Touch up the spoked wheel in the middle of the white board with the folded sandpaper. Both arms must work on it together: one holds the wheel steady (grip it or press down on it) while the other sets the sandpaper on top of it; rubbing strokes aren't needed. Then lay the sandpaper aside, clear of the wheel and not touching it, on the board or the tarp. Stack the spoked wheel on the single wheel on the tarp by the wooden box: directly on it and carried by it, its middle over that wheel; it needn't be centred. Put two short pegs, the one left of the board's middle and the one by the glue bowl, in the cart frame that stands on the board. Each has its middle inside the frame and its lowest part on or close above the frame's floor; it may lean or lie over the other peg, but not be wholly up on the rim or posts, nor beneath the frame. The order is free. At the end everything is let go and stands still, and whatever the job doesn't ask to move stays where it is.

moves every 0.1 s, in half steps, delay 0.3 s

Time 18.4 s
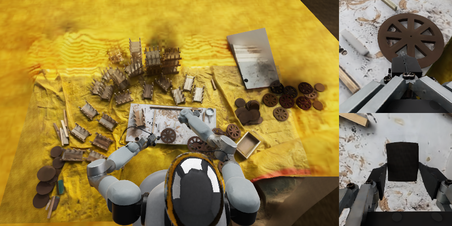C568 R542864374519597513543503410045e574751301 L485867353563564544558498419000e407751272

R418502465508444494500 L497512500
R421502465508444494500 L499508498
R417502463508442494500 L498508494
R421502465508444494500 L498508494
R423504465505450493500 L498506494
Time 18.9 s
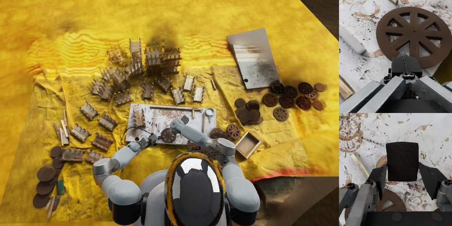C568 R525864368516595527579504439045e575753298 L486871354564563545558498419000e412754273

R429506469505454493500 L498506494
R439520478503472497500 L498508494
R450534482502488499500e456518482 L498508494
R477536488e463520479 L498508494
R495536488 L498506494
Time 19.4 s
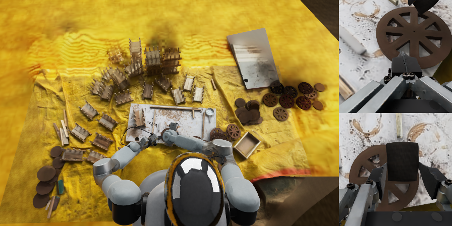C568 R507866360507592538598502478045e572753298 L486871354564563545558498419000e412754273

R507522499 L498506494
R504512499 L498508494
R502508496 L498508494
R503508495 L498506494
R503510495 L498506494
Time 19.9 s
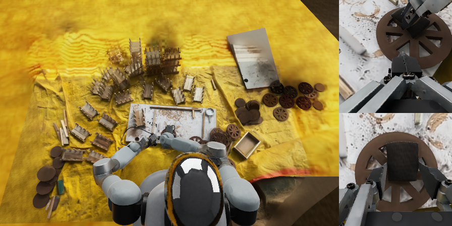C568 R502872359506592539598502482045e565756296 L486871354564563545558498419000e412754273

R503510495 L498508494
R503508495 L498508494
R502508493 L498506494
R502506493 L498506494
R502506493 L498508494
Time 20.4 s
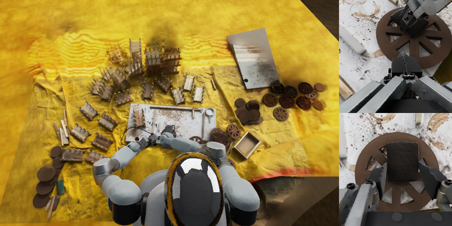C568 R502872359506592539598502482045e565756296 L486871354564563545558498419000e412754273

R502506493 L498508494
R502506493 L498506494
R502506493 L498506494
R502506493 L498508494
R503506495 L498508494
R502504493 L498506494
R502504493 L498506494
R502504493 L498508494
R502504493 L498508494
R502504493 L498506494
R502504493 L498506494
R502504493 L498508494
R502504493 L498508494
R502504493 L498506494
R512484495 L498506494500500503504
R521466498 L498508494
R554454512498500501500 L498508494
R579450525498500504500 L496508493
R603468528497500503500 L496508493
R603484526e583488487 L496508493
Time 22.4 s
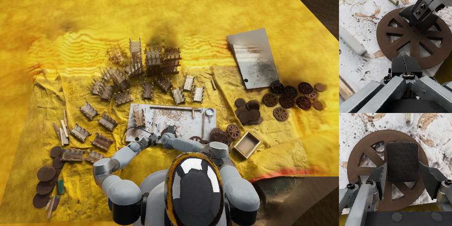C568 R506870358506593537598501482045e571755295 L486871354563563545558499419000e412754273

R569514520e543502482 L495488494497498503514
R544540512 L495470494496496501506
R518542503 L510460502488482505507
R511532504 L529460512481470508500
R501514504499500498520 L556458513478464508511
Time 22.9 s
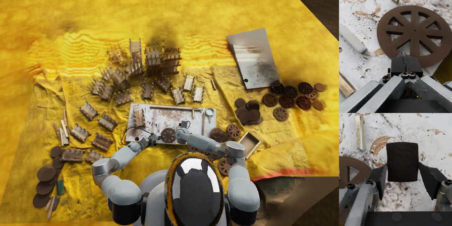C568 R528868363505593536598502482045e589752295 L485871354562565545559499420004e411753273

R500502503499500498520 L555468516477460509510
R498494504500500500515 L554476514475458511516
R498492507501500502505 L557476518474456509511
R497470505 L552476519475456511516e570546506
R498446507 L548478520473456512512e585546514
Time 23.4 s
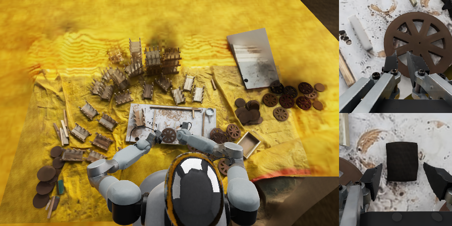C568 R530874362505594535598501482061e587754294 L488866357538580546582494443016e409752271

R510424494 L544482518475458511515
R523416478 L538484523478460511510
R533438467e569490470 L524488522484468509510
R524456469e552496469 L518490519488478505506e544494546
R510480478 L502496512494490502500e512486539
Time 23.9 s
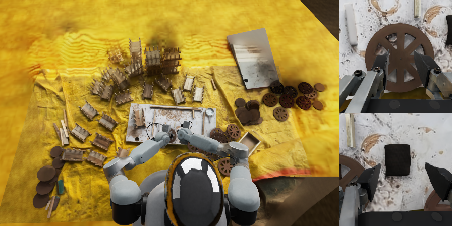C568 R532864360506594535598501481063e593751293 L499863360511593534598496481037e427761275

R503490495 L499494514
R497492505 L501498504
R497494505 L501498504
R497494505 L504496505
R498494507 L504496505
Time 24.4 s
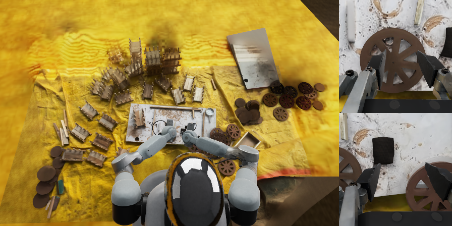C568 R537858355505594535598502482063e604750289 L502862363503596528600498494044e436762281

R500494506 L504496505
R500494506 L504496505
R497494505 L504496505
R497494505 L503496503
R500494506 L503496503
R500494506 L503498503
R498494504
R497494505
R498494507
R500494506
R500494506
R500494506
R500494506
R490496498501502510500 L497500524
R481496490501504520500 L493502548
R470500473503506537494 L486508570
R458500462501506551494 L481518576e527462572
R458502454500508555490 L482540550e528468560
R458500457501508557493 L481554524
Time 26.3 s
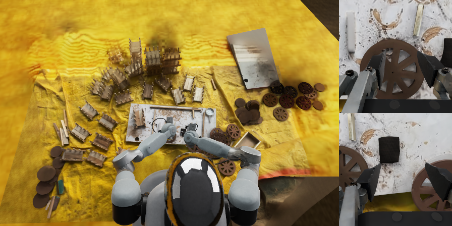C568 R534857354495593536597513480063e607750285 L502862369504596529600497493044e438761284

R454500455501508557491e533512422 L488552486
R460502455500508555493e522518424 L489532478
R457512452500510555491 L493516467e482498497
R460522453500510555493 L494510455e471498493
R461548454499508543493 L494502455
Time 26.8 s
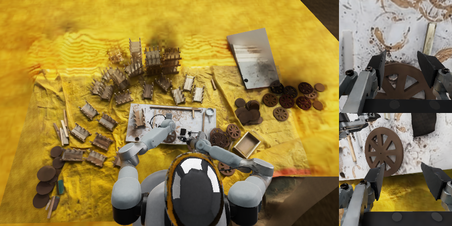C568 R521856344452579539577559476051e618751270 L501870377504596529600498494044e444757293

R462566461499506530500 L498502454
R468564472499502514500 L500506453
R483560480 L498504454
R495532494 L500480479
R499512498 L503456500e476482515
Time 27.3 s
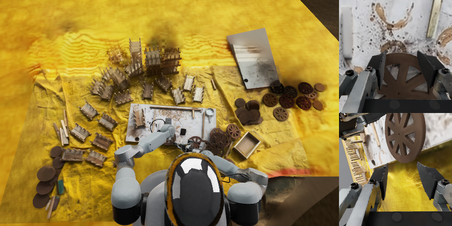C568 R508864334428554543547584473041e613758259 L500871369504596529600498494044e438757291

Re496504493 L534438537510510499490e490474532
L559432563520518499490
L563450549516518497487
L549466537513514497492
L521486519507508499495
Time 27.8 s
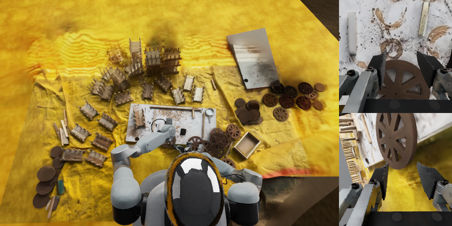C568 R507869332428554543547584473041e608762259 L503863369504595532599499490040e434755292

L505498503
hold
hold
hold
hold
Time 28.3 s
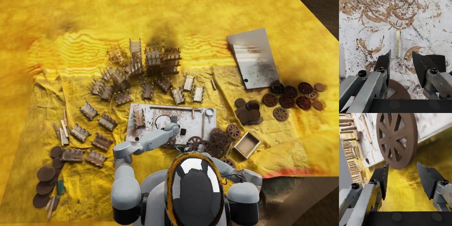C568 R507869332428554543547584473041e607762259 L511857376509592539598498481030e437753295

R496512511 L499522508
R494524524 L501540517
R486522527 L501556523
R482518523 L498562528500500503500
R479516515 L492550522
R477514517 L490534516
R491510511500500500484 L492516509500500500490
R501506504500500500484 L498506504500500500490
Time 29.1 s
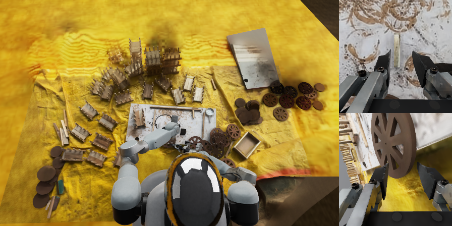C568 R504874336428555542547584472041e601764262 L513868380510592539598498480030e445754297

R504500502500500500464 L501500502500500500473
R498494504501500502472 L501500502500500500477
R498496504500500500477 L503498500500500500486
R503500503502500499478 L503498500500500500493e499492511
R503482503502500499478 L504480499500500500492e486488512
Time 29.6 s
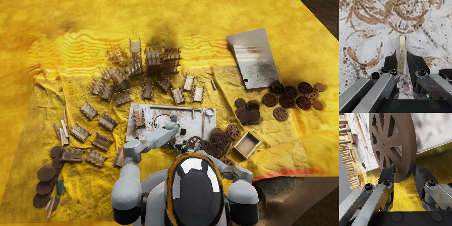C568 R502876337427554542546584472024e598765263 L511871382509592538598499480012e449754298

R501464502499500498478 L501462502501500502492
R494448505500500500479 L503436500
R488442508500500500482 L507416499
R484436509500502500486e527492482 L511424501
R483430511500500500488e524492482 L514444501
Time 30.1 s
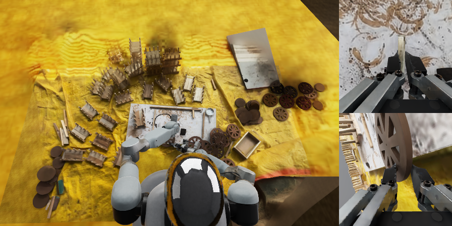C568 R501871338427554542547584473017e601764263 L511866381508592538598500481009e446752300

R490436506501500502491 L510474497
R498442504501500502494 L503490500
R497464500501500502494 Le496488511
R494480502501500502494 Le496488511
R497494503
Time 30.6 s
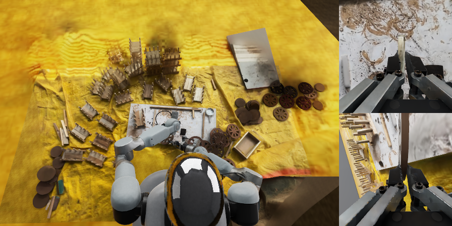C568 R498857340428555542547583472008e607762260 L512854382509592539598499480009e438749300

R498498501
hold
R500496503
R498496501
R498496501
R498496501
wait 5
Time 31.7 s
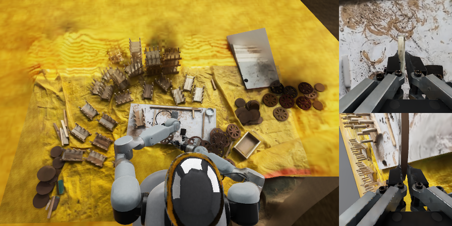C568 R498853340428555542547584472008e610760259 L512853382509592539598499480009e437748302

hold
R516488497 L477496501
R533474493 L454494502
R564454485 L415490504
R581436478500502500494 L395484505
R598436470500508500494 L376480508
R600442460503512500494 L376478508
R601460446503516500494e565440422 L376478508
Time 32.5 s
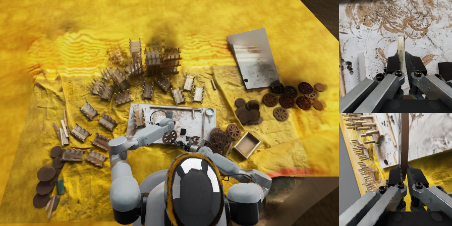C568 R507847338428555543547584472008e617755255 L499852382508592539598499481009e429745300

R603474439502520499494e556440418 L375478507
R603488433500526497494 L373484508500492500492
R605494435500528497494 L373490508500482500492
R602496429500528497494 L379500508500468497492
R604498431500528497494 L379508506500456500492
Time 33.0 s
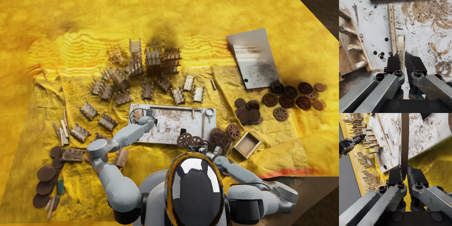C568 R534837327436555554543584466008e635740240 L466848384508592539598499482009e408736293

R604498431500528497494 L408512502498462501492
R605500432500528497494e518446453 L440510504500472500492
R604504431500526497494e512454456 L470506502500486500492
R604508431500528497494 L490504498
R601518430502528496494
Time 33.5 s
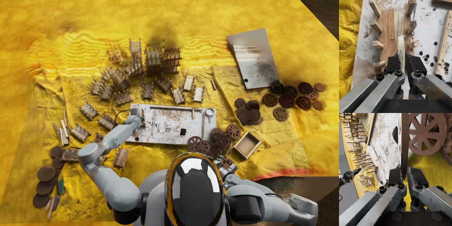C568 R561836311454555569535583457008e643724228 L439848386497592540599499510009e401734287

R595526430502526496494
R588538431499524496494
R584544432499524496494
R575548434500524497494
R572552434500522497494
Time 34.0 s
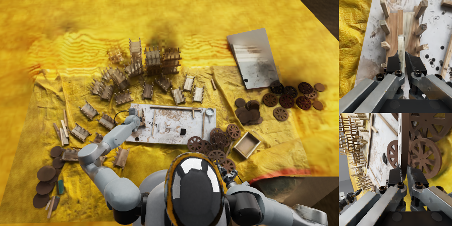C568 R585839295473555579525583451008e644717218 L436848386495592540599499514009e401734287

R555542448500516497494
R541534462499512496494e475518464 Le498490507
R521516485500506497494e484510475 Le498490507
R509506495 L498496504
L498496507
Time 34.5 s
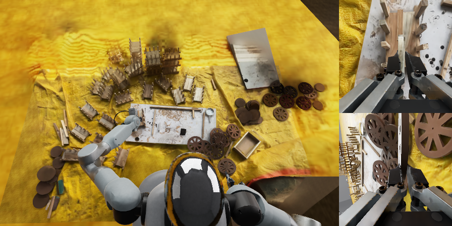C568 R601849281489555583517583447008e639722210 L437849386495592539599499514009e401734287

L498496504
L498496504
L498496504
L498496504
L498496504
L501498504
hold
